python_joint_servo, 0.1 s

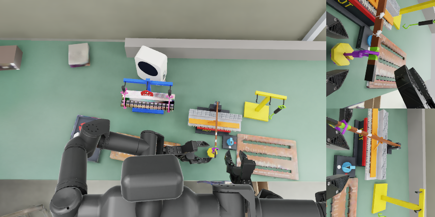R joints -16 -103 101 -138 -51 -43 -51, 254 -369 146, 82 -5 -57, -5 -100 1, 47. L joints 118 168 66 -94 60 4 14, 277 -263 57, 14 -87 -47, -99 -15 0, 60. Camera 0 -30 1278, 38 -1 -92, 1 -100 1
right.servo_j([-0.284, -1.800, 1.770, -2.412, -0.899, -0.743, -0.887])
right.gripper.move(0.047)
left.servo_j([2.055, 2.934, 1.151, -1.638, 1.047, 0.075, 0.245])
left.gripper.move(0.060)

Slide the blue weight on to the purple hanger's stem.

right.gripper.move(0.048)
left.servo_j([2.025, 2.805, 1.151, -1.778, 1.024, 0.099, 0.255])
